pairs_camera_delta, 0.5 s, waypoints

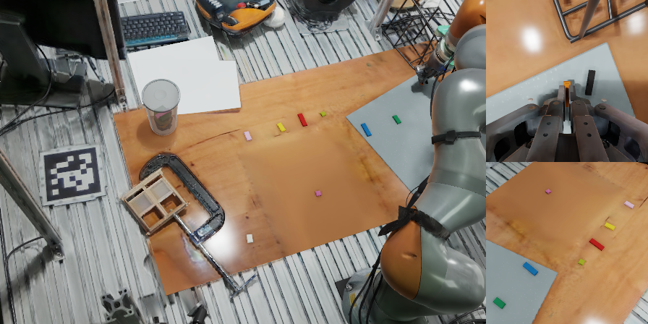R 621 -288 1695, -12 32 94, 98 -11 17, 6. Camera 1345, 10 -45 -89

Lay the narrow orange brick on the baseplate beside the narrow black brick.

position x=-1 y=+4 z=+9 rotation rx=+0.1 ry=+0.0 rz=+0.0 grip=+15
